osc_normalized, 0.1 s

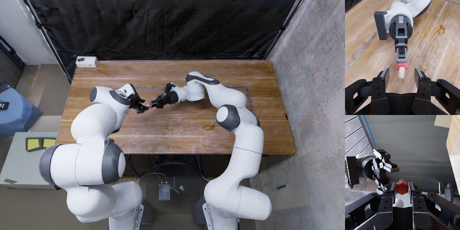R 538 108 185, -48 84 26, -13 22 -97, 21. L 514 153 222, 29 -57 -77, -88 -48 2, 44. Camera -91 2 1246, 46 0 -89, -1 -100 0

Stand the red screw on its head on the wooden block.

[0.000, 0.000, 0.000, 0.000, 0.000, 0.000, 0.99, 0.005, -0.010, -0.012, 0.000, 0.003, -0.005, -0.03]
